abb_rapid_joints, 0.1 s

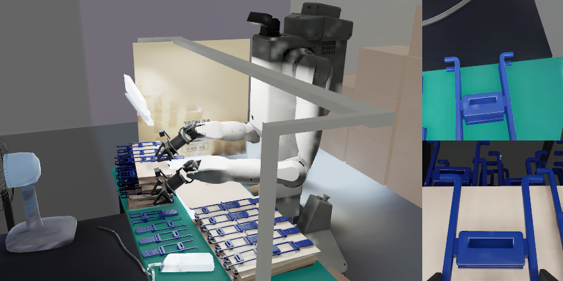R joints 4 -11 17 110 -29 -44 -37, 580 -156 209, 81 -9 -58, -11 -99 1, 57. L joints 12 15 -36 -85 37 28 -30, 647 46 102, 80 -10 -59, -11 -99 0, 86. Camera 950 1645 960, -31 -89 -34, -94 33 0
T_ROB_R: MoveAbsJ [3.7,-10.7,16.8,110.2,-29.5,-43.8,-36.5], vmax, fine, tool0;
T_ROB_R: g_MoveTo 56.6;
T_ROB_L: MoveAbsJ [12.0,15.2,-36.5,-85.4,36.6,28.2,-30.4], vmax, fine, tool0;
T_ROB_L: g_MoveTo 86.1;

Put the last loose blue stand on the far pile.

T_ROB_R: MoveAbsJ [-0.1,-11.8,18.1,106.7,-32.4,-43.0,-37.3], vmax, fine, tool0;
T_ROB_R: g_MoveTo 30.0;
T_ROB_L: g_MoveTo 87.8;
